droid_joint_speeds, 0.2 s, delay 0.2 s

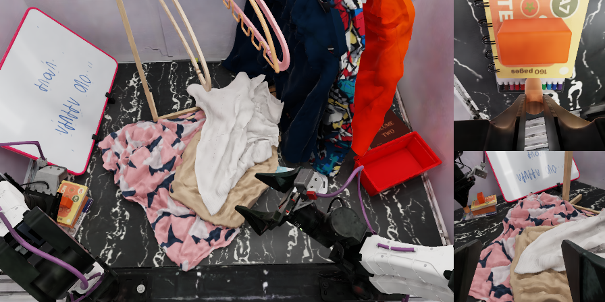R joints 56 53 3 64 -2 7, 166 -40 206, 52 82 23, 85 -51 -10, 91. L joints 49 75 47 -54 14 64, 147 457 63, 27 -8 -96, -27 -96 1, 20. Camera -173 8 957, 51 0 -86, -2 -100 -1

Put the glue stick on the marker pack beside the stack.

[0.00, 0.00, 0.00, 0.00, 0.00, 0.00, 0.00, -0.01, 0.03, 0.01, -0.01, -0.01, -0.01, 0.90]
